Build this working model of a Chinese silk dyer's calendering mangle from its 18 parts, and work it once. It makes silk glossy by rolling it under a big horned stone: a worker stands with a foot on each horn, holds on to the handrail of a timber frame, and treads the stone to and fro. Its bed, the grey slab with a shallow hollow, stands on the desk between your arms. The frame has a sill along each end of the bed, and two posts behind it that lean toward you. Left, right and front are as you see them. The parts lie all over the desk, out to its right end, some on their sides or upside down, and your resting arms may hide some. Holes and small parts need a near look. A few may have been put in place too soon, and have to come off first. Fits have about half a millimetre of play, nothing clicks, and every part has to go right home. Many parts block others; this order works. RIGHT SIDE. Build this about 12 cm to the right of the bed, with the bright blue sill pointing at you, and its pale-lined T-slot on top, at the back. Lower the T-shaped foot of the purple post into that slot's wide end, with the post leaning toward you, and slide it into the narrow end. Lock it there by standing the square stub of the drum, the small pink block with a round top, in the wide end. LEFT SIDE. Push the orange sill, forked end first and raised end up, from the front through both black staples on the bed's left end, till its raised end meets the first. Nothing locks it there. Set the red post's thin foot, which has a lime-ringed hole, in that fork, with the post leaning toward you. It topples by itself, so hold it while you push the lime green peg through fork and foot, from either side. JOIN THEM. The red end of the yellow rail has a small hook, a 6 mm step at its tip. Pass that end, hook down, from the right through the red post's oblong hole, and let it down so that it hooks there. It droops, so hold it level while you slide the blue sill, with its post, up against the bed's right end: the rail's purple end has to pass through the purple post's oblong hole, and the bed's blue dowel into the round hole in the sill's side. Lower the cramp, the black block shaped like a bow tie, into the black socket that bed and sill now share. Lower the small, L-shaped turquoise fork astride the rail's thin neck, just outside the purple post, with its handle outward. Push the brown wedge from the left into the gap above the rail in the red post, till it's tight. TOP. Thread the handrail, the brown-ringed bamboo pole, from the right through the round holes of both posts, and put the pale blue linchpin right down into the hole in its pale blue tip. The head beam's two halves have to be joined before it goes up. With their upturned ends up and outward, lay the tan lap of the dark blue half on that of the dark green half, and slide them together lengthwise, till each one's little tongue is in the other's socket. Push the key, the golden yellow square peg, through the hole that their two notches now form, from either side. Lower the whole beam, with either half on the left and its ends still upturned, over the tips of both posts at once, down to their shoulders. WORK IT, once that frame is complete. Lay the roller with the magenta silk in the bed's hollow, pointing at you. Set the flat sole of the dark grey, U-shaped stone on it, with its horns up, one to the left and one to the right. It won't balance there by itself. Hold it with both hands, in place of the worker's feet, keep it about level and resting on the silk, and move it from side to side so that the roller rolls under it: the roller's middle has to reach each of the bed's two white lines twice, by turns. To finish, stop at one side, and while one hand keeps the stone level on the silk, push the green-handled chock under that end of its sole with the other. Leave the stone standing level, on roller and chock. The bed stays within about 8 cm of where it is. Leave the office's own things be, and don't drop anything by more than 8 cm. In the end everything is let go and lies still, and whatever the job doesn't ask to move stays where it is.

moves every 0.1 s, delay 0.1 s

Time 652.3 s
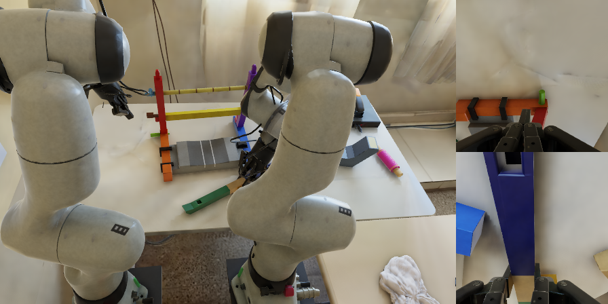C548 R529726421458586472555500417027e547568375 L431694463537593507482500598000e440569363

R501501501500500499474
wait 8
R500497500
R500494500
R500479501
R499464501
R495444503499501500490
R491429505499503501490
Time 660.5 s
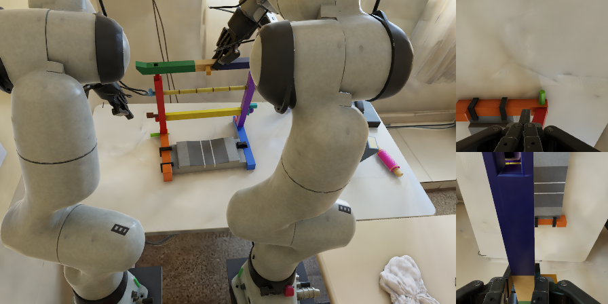C548 R500637464450586492519501402027e541559350 L430694463537593507482500598000e440569363

hold
R500501501
R500502501
R500505500
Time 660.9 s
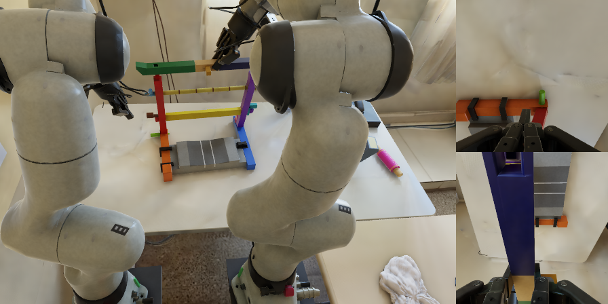C548 R500638464450586492519502402027e541559350 L430694463537593507482500598000e440569363

R500507500
R500509500
R500510500
R499509500
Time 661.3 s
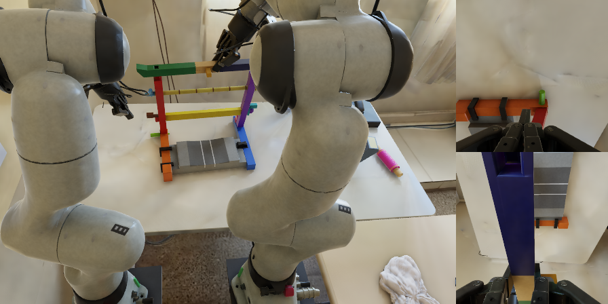C548 R501639464450586493519503402027e541559350 L430694463537593507482500598000e440569363

R499510500
R499510500
R499509500
R498510500
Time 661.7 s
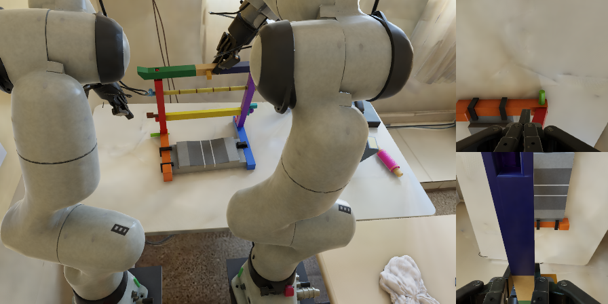C548 R501641464450586493519503402027e541559350 L430694463537593507482500598000e440569363

R498512500
R498511500
R498512501
R498513501
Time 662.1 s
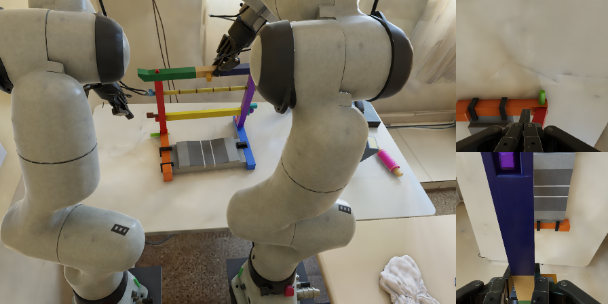C548 R501643464449586494519504402027e541559350 L430694463537593507482500598000e440569363

R499513501
R499512501
R499511501
R499510501
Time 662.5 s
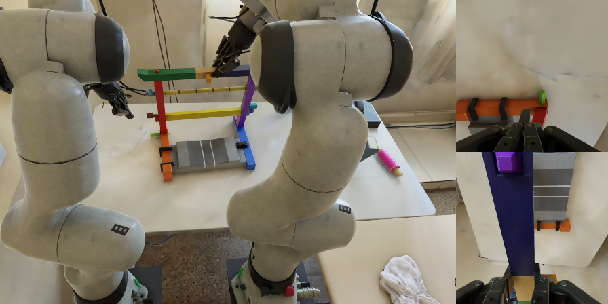C548 R501644464449586494519504402027e541559350 L430694463537593507482500598000e440569363

R499510501
R499509501
R499509501
R499509501
R499509501
R499506500
R500502499
R500502499498500500521
R500502499498500500521
R500502499498500500521
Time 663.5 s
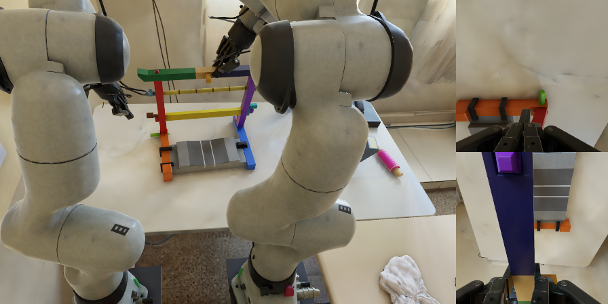C548 R501644464449586494519504402031e541559350 L430694463537593507482500598000e440569363

R500502500498500500513
hold
R500498502
R500497502
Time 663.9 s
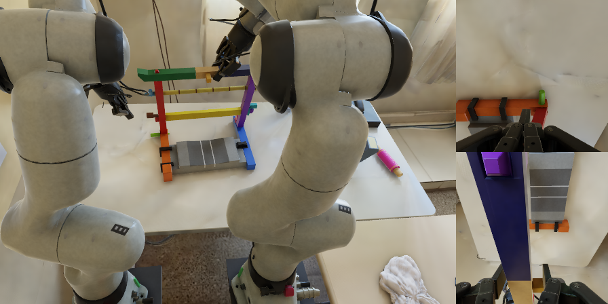C548 R501646463449586493519503402048e541559350 L430694463537593507482500598000e440569363

R500496502
R500496502
R500497502
hold
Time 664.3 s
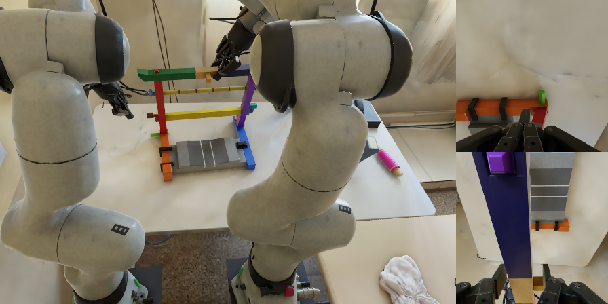C548 R500645464449586493519503402048e541559350 L430694463537593507482500598000e440569363

hold
hold
hold
hold
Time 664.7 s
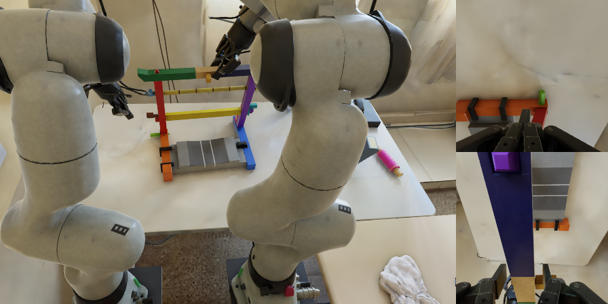C548 R500645464449586492519502402048e541559351 L430694463537593507482500598000e440569363

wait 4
R502496499 L503500500
R504493499501500499500 L505500501
R509485500 L510500501
R514478500503500499500 L514500502
R525472500504500500505 L516501502
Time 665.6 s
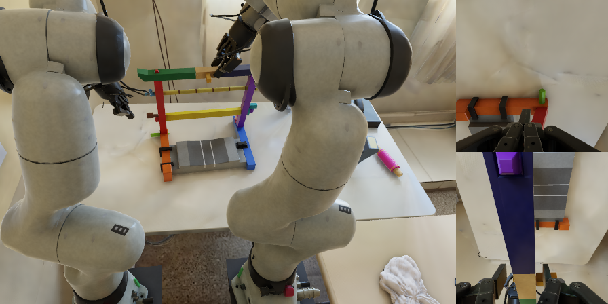C548 R501643465448585492519503402048e541559351 L432694463537592507482500598000e440569363

R534469498504500500505 L517501502
R533474496504500500500 L513501502
R539479494506499501500 L512501501499497500500
R543485493508498502500 L512501501499496500500
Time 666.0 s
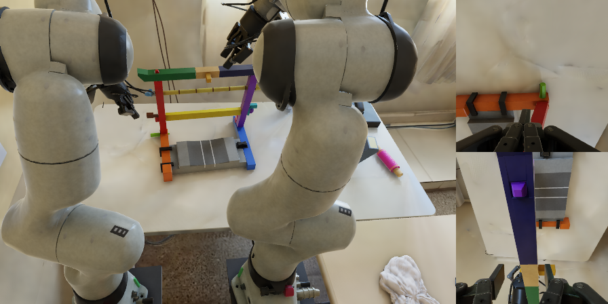C548 R509635466447585495516504401053e542559350 L436694464538592507484499599000e442569363

R546488493509498503500 L512501501499496500500
R548491493510497505500 L510501501499497500500
R547493492510497506500 L507501500
R544495492511497507500 L504501500
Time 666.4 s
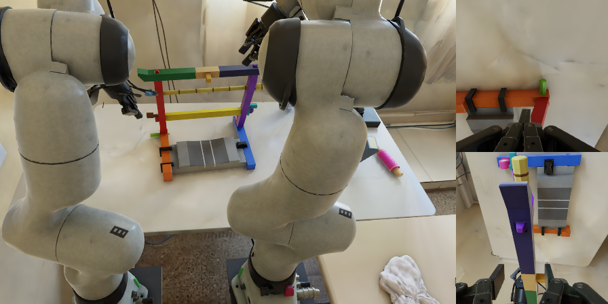C548 R524632467446584500517511402053e544559348 L438694464538592506483500599000e442569363

R541499493511496509500 L503501500
R540503494512494510500 L503500500
R538506495512493510500 L503500500
R537512499513493510500
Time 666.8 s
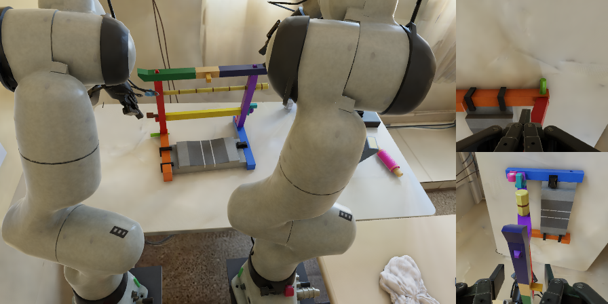C548 R538632466441580505519520404053e547559348 L439694465538592507482500598000e442569364

R536518504514493510500
R532520506513493510500 L499500498
R522530510513495511500 L498500497
R512535512513497511500 L498500497
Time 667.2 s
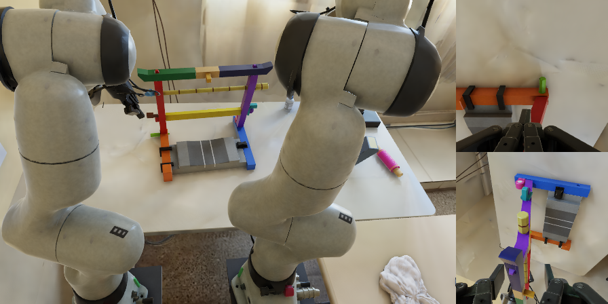C548 R551636466434575509523532408053e550559351 L440694465538592507481501598000e442569364

R505537513513498510500 L498500498
R501527511510499507500 L499499498
R498523510509501505500
R496518510508502504500
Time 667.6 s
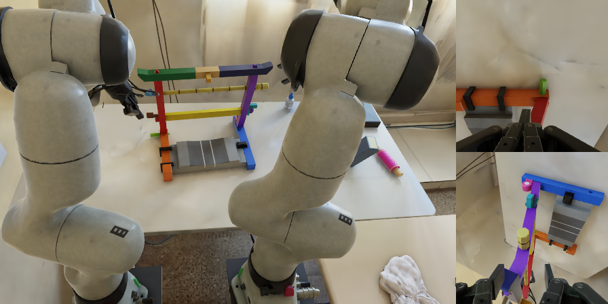C548 R553646468428568513522540411053e553561356 L439695465538592507480501598000e442569364

R495517509508502504500
R495517508508502503500
R496516507507502503500
R496515507507502502500
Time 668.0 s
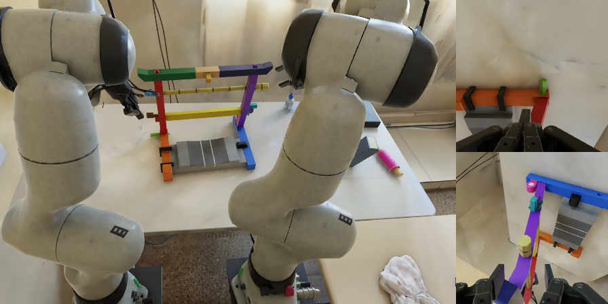C548 R552650470426565516520544413053e553562359 L439695465538592507480501598000e442569364

R496514507507502502500
R496513506507501502500
R496513506506501502500
R496512506506501502500
